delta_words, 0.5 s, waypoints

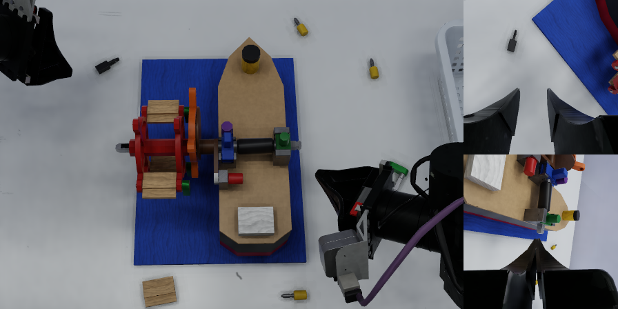R 123 710 249, -85 40 35, -17 -83 54, 0. L -239 735 433, 60 67 42, 73 -25 -64, 30. Camera 860, 1 93 37, 100 -1 0

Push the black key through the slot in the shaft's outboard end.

R right 0 L right 18 down 60 away 47 tipaway 11 cw 16 tipleft 11 close 1
